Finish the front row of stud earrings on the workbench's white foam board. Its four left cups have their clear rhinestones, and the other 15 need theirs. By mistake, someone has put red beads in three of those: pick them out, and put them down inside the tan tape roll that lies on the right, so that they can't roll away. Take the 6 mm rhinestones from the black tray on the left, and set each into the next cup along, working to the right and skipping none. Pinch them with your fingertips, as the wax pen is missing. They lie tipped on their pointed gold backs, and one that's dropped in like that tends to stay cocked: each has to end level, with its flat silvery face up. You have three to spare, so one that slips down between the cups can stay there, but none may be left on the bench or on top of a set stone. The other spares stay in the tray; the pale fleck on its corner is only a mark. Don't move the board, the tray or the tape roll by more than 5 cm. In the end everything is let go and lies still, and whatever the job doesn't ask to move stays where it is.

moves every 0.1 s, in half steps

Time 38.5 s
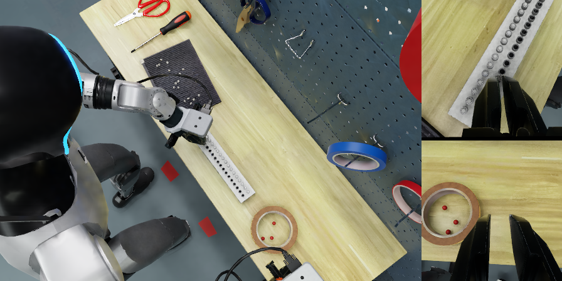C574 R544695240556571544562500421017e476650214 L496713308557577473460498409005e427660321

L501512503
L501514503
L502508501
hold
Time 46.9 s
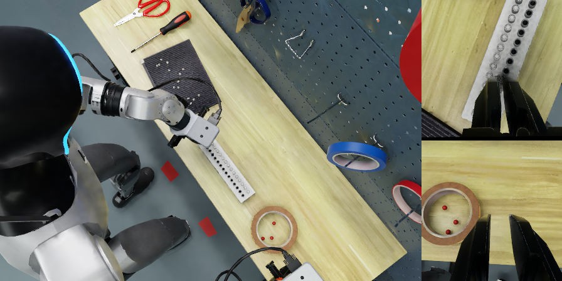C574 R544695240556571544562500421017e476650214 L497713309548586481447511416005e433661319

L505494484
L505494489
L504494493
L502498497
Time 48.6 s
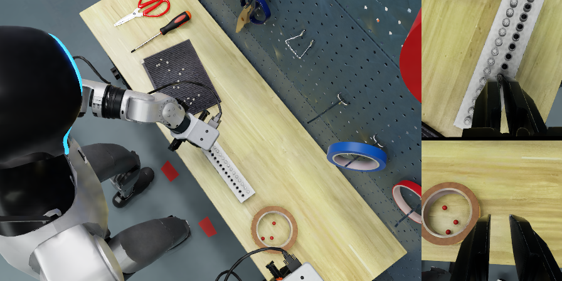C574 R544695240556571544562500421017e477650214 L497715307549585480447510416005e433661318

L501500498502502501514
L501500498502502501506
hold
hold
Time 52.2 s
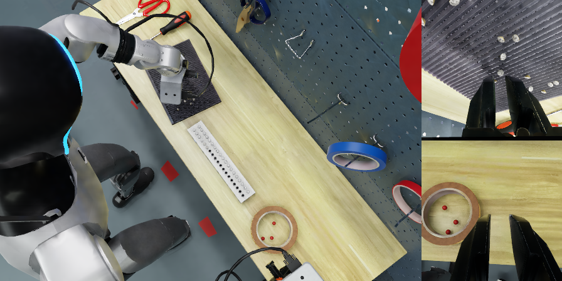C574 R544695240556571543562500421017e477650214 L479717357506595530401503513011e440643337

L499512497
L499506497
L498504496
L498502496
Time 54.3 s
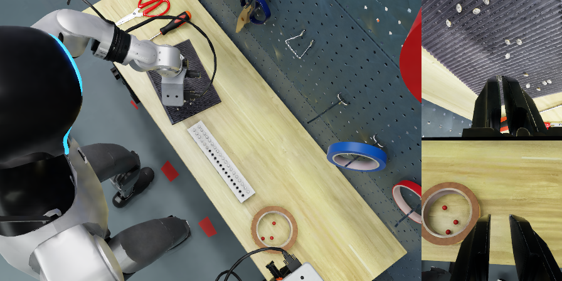C574 R544695240556571543562500421017e476650214 L481711351509596526400509502005e437643338

L550480369454422460500
L557490359446410462500
L557488361444406465500
L559488370442406472500
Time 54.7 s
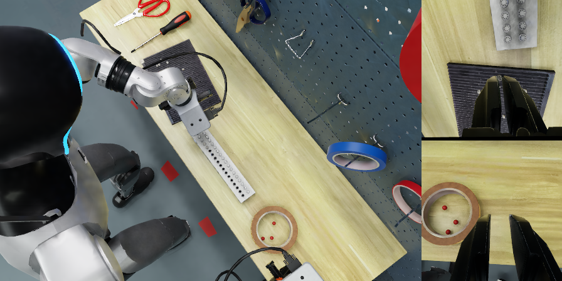C574 R544695240556571543562500421017e476650214 L490710325522597503417520449005e439652329

L555492369438406478500
L543496395447422486500
L533502419457436494500
L518514459478464498500
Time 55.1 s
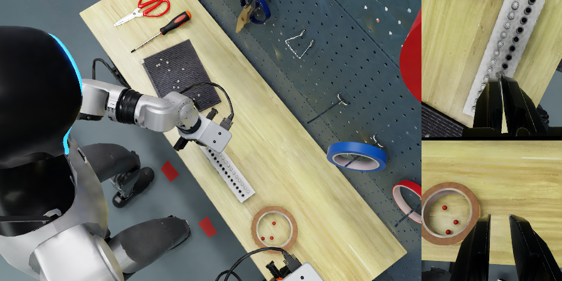C574 R544695240556571543562500421017e476650214 L498710306533593486449505414002e442659315

L508522479489486498500
L502518497498498499507
L505506489
L500500500500500500500
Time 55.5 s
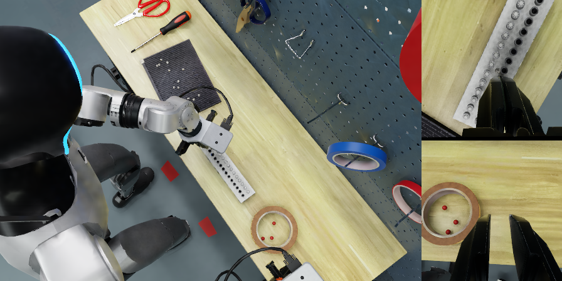C574 R544695240556571543562500421017e476650214 L498713306533594487454504412000e443660313

L500500500
hold
L501498494
L502498492
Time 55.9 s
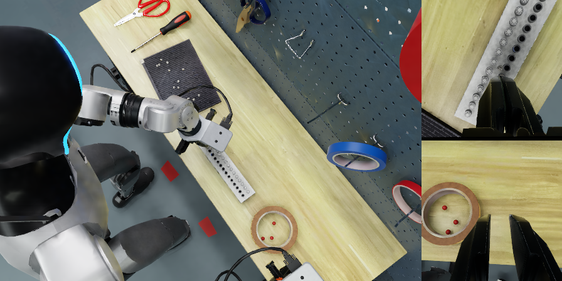C574 R544695240556571543562500421017e476650214 L497713307532594488454504411000e443660313

L502496492
L502484492498502499514
L502470492498502499510
L493470512507522500505
L487478529517542499500
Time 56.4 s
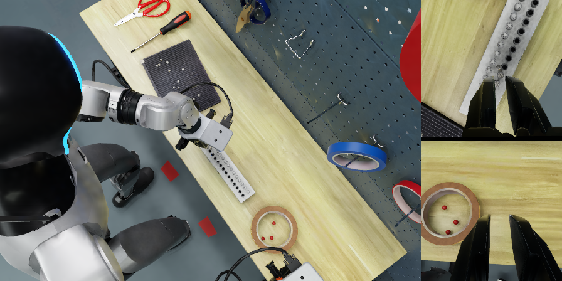C574 R544695240556571543562500421017e476650214 L497710309532594488448506415011e442658317

L476490554532572498500
L471496562539592498500
L467498569542606500500
L470498559538612503500
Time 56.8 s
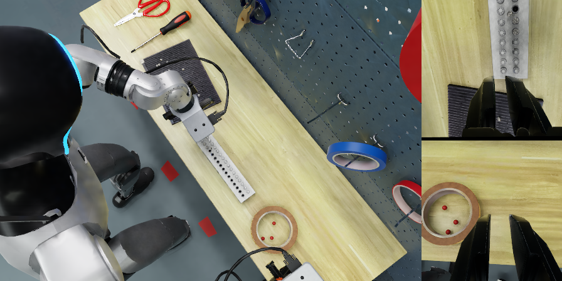C574 R544695240556571543562500421017e476650214 L492709322527596494413522456011e437651331

L469500561537614504500
L468502572538612507500
L465504572536612510500
L462506580537610513500
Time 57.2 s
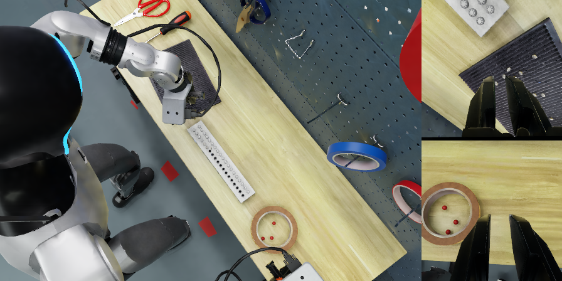C574 R544695240556571543562500421017e476650214 L487708335522598500406521525011e436641339

L460506584535608515500
L455506585533608518500
L456526576528590520500
L457544570525572520500
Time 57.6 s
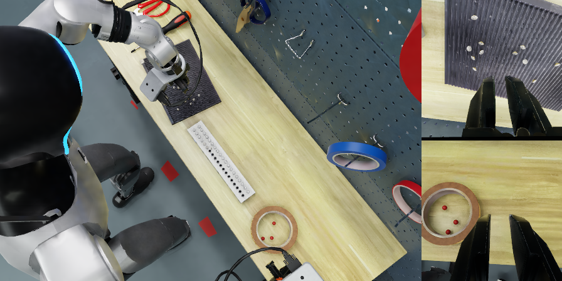C574 R544695240556571543562500421017e476650214 L482711346517598504438507578011e439636341

L472544549516540512500
L481534535512516507500
L494516522506502501500
L498506515
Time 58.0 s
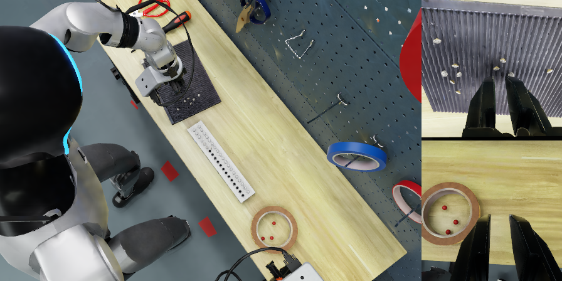C574 R544695240556571543562500421017e476650214 L479716349513599506450501586011e443638339

L499498516
L502498513
L502498513
L502498513
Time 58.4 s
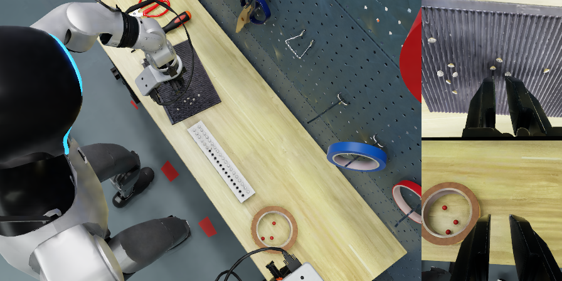C574 R544695240556571543562500421017e476650214 L479716350513599507449501586011e443638339

L501496510
L501496506
L501498506
L501498506
L501498506
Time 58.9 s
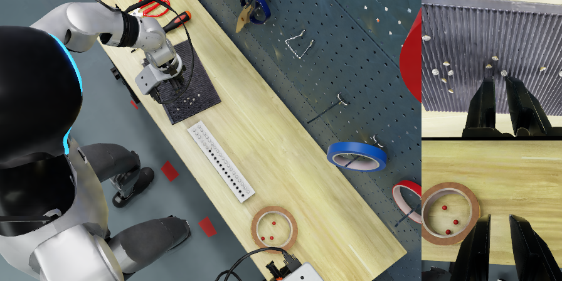C574 R544695240556571543562500421017e476650214 L479716350513599508449500586011e443638339

hold
hold
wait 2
L496502502
L490504505
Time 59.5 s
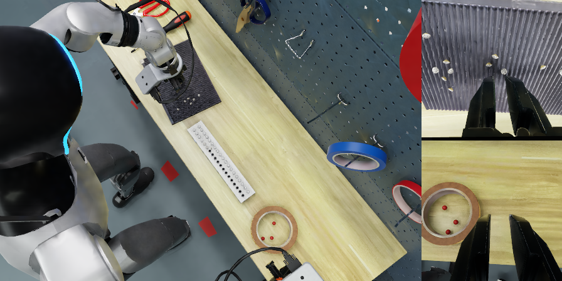C574 R544695240556571543562500421017e476650214 L479716351514599508449500586011e443638339

L492510505
L494514501
L498516496
L496512495
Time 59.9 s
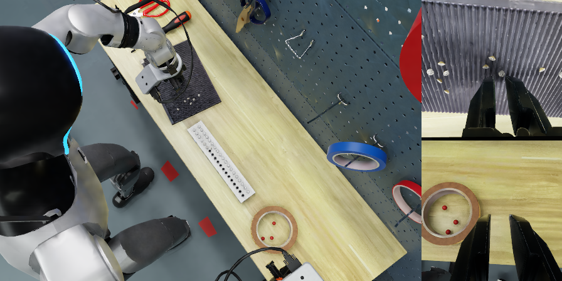C574 R544695240556571543562500421017e476650214 L479717351514599508448500586011e443638339

L495508497
L495504497
L496504495
L496504495
L497504498
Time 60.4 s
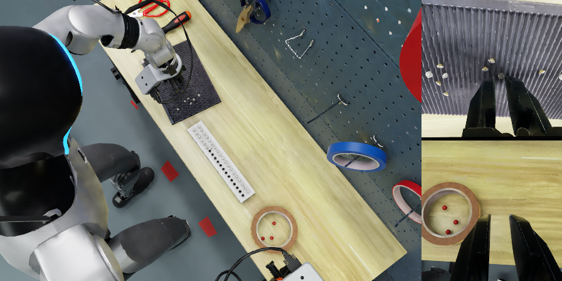C574 R544695240556571543562500421017e476650214 L478718351514599508448500586011e443639339

L498502496
L499502497
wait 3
L500498500
L499496502
L499498502
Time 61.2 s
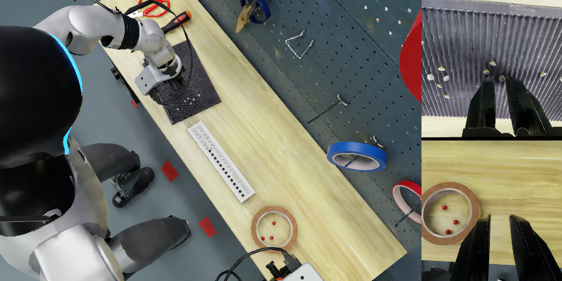C574 R544695240556571543562500421017e476650214 L478718351514599508449500586011e443639338

L498500503
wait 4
L498500503
L498500503
L498500503
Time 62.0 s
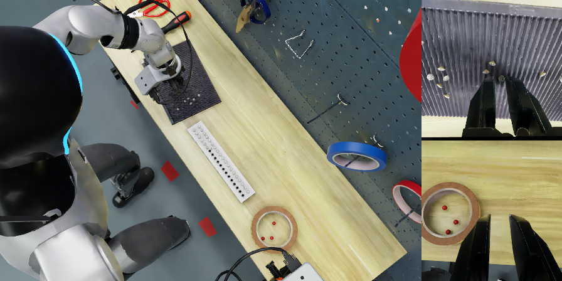C574 R544695240556571543562500421017e476650214 L478718351514599508449500586011e443639339

L498500503
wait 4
L499500502500500500495
L499500502500500500495
L499500502500500500495
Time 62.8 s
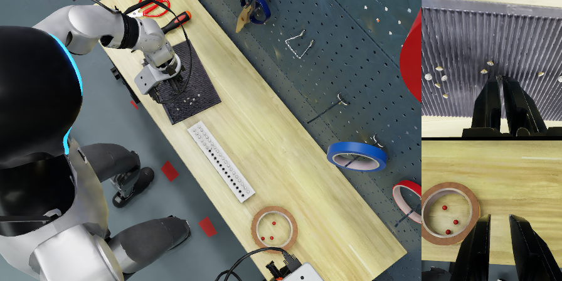C574 R544695240556571543562500421017e476650214 L478718351514599508449500586005e443639339

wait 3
L500500500500500500507
L500486500
L500472500
L514452478493478493500
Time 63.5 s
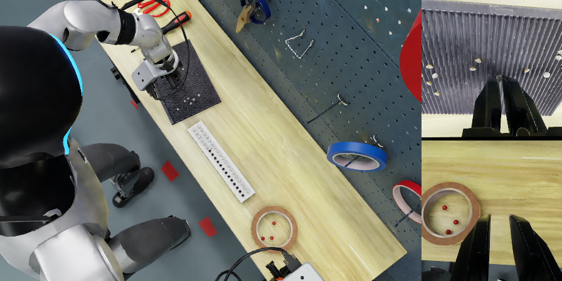C574 R544695240556571543562500421017e476650214 L476715353512599510447498585005e441638340

L527440453482456487500
L541456422469424478500
L552476405461404471500
L560486398455390470500
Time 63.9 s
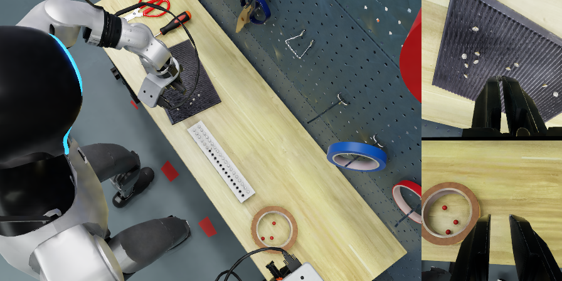C574 R544695240556571543562500421017e476650214 L480711342519598503417515553005e433640341

L560484403451388472500
L565480406447386475500
L555482414446386481500
L551484417443388486500
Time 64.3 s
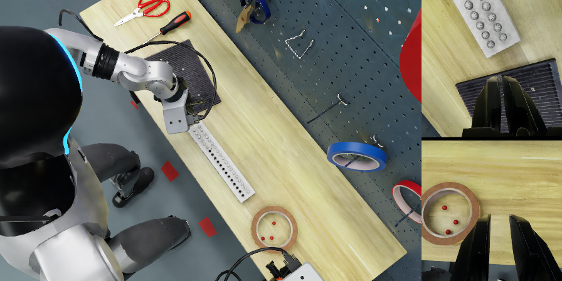C574 R544695240556571543562500421017e476650214 L488711327531595493405531492005e430649335

L549484417441390489500
L550484416437394492500
L542488420435394495500
L535494432443412498500
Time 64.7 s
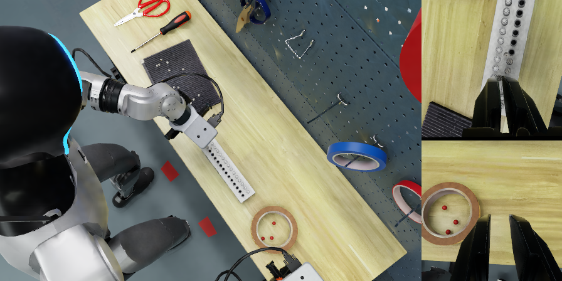C574 R544695240556571543562500421017e476650214 L496710309545588483439516422005e433660320

L529496445452430501500
L516510474474462500500
L508520484486484501500
L504512490495498497500
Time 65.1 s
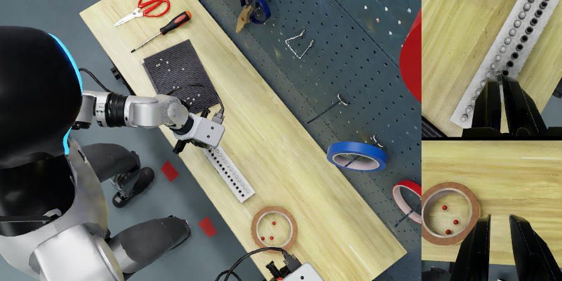C574 R544695240556571543562500421017e476650214 L498713307547586483460504409005e435662312

L508500484495500497500
L509492482494502494500
L509492482495502497500
L508490484496502495500
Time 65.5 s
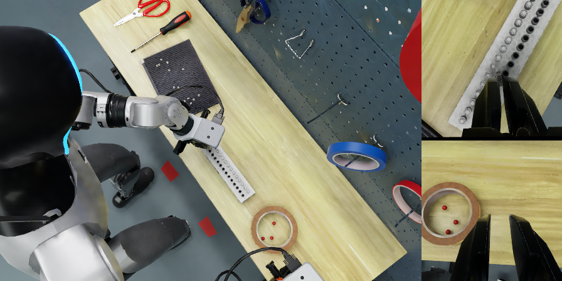C574 R544695240556571543562500421017e476650214 L498713306548586482460503408005e435663312

L508492484495502497500
L507490485496502495500
L504494490
L503496495
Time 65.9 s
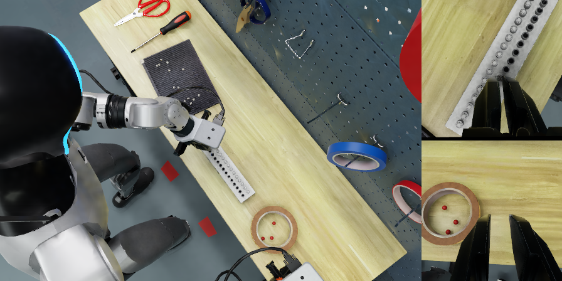C574 R544695240556571543562500421017e476650214 L499712305549585481460503409005e435663311

L500500496
hold
hold
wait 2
L500506500
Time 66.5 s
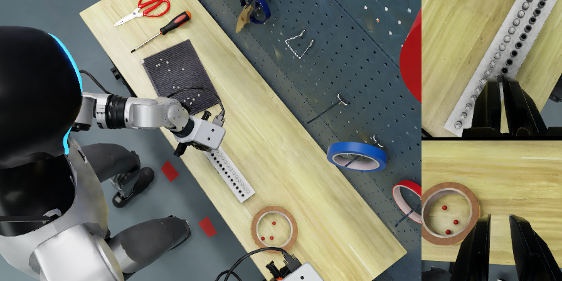C574 R544695240556571543562500421017e476650214 L499712304549585480459502409005e435663311

L498512499
L498518499
L497512501
L499506502
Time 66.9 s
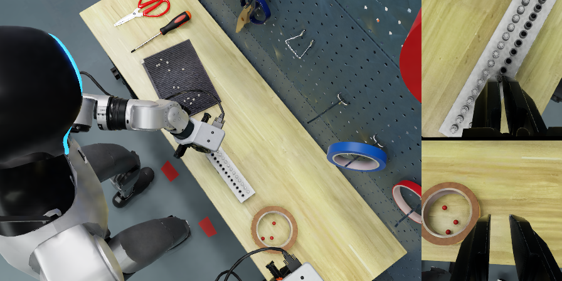C574 R544695240556571543562500421017e476650214 L499714304549585480459502409005e435663311

hold
hold
hold
hold
L501502503500500500514
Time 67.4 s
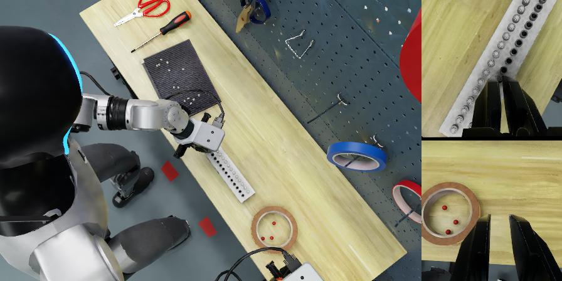C574 R544695240556571543562500421017e476650214 L499714304549585480459502409007e435663311

L501500503500500500506
hold
hold
hold
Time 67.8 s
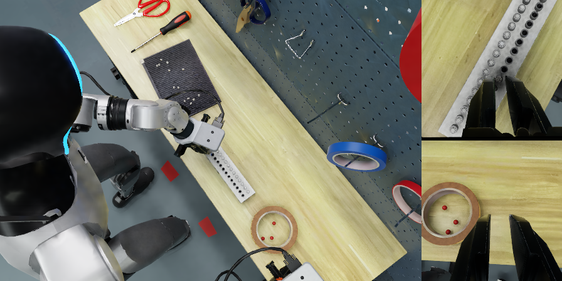C574 R544695240556571543562500421017e476650214 L499715304549585480459502409011e435663311

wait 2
L500486500
L500472500
L487468525515516502500
L475472553531534503500
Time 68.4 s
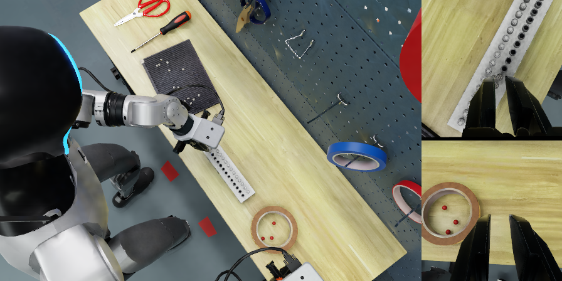C574 R544695240556571543562500421017e476650214 L498710307548586481455505411011e434661315

L456486595552558506500
L446494610565578509500
L443498620569590514500
L438502619566594519500
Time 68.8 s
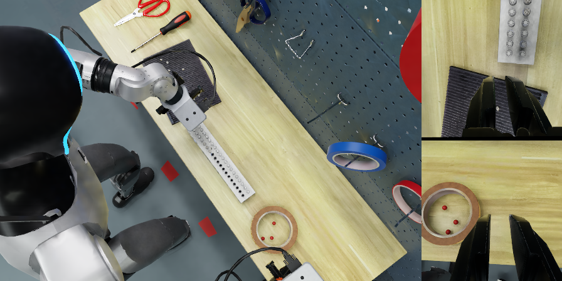C574 R544695240556571543562500421017e476650214 L488709328536593496420529447011e429653331

L442502617560598525500
L438504624558596531500
L436506627552596537500
L430508636552596541500
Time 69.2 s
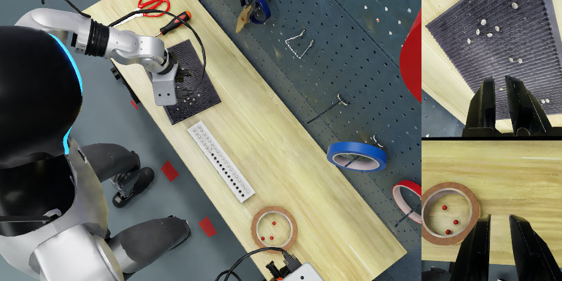C574 R544695240556571543562500421017e476650214 L479708350523597512403522511011e428642340

L438524619541582540500
L438544600534566537500
L457546563518534525500
L466536540510512514500
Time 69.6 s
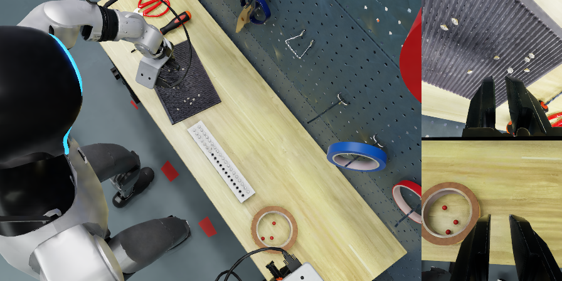C574 R544695240556571543562500421017e476650214 L472715362513597520412502547011e433639341

L484518523506500506500
L491504518
L492500516
L495496516
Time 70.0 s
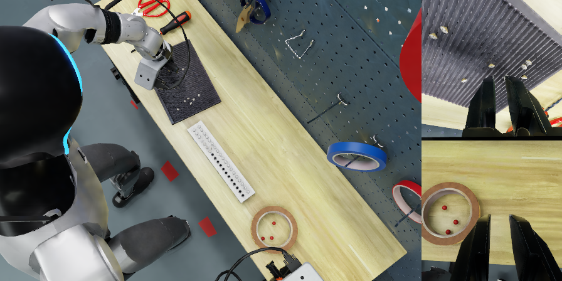C574 R544695240556571543562500421017e476650214 L471717363512597521412500548011e435640340

L495496516
L496496514
L496496514
L498496511
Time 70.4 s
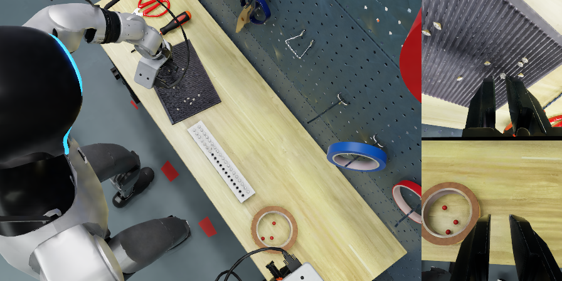C574 R544695240556571543562500421017e476650214 L471716364511597522412499548011e435640340

L500496507
hold
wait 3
L496502502
L493504503
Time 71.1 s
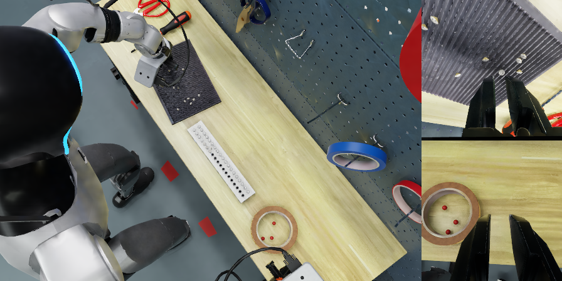C574 R544695240556571543562500421017e476650214 L471716365511597523412499547011e435640340

L494510501
L496516500
L497516498
L496510495
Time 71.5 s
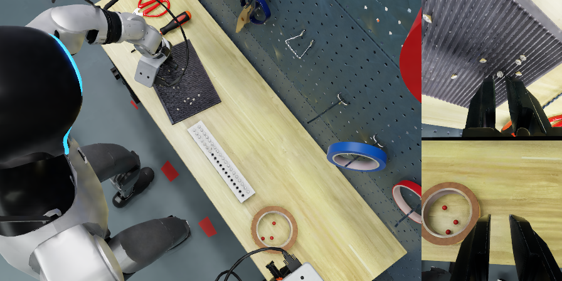C574 R544695240556571543562500421017e476650214 L471717366512597523412500547011e435641340

L496506495
L499506494
L498504496
L499504494
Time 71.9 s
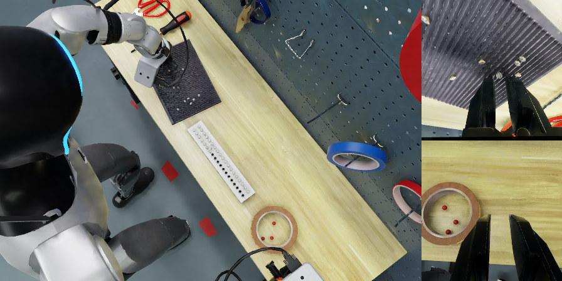C574 R544695240556571543562500421017e477650214 L470718366512597523412499547011e435641340

L499504494
L498504496
hold
hold
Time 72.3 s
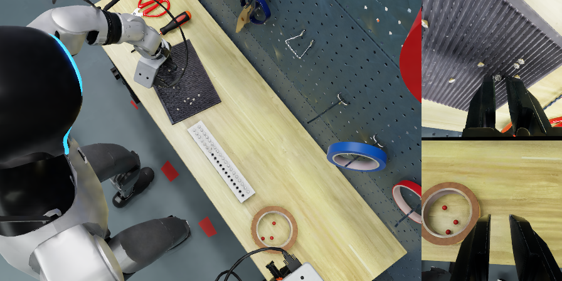C574 R544695240556571543562500421017e477650214 L470718365511597523412499547011e435641340

hold
L501500498498500499495
L500500500498500499495
L500500500498500499495
hold
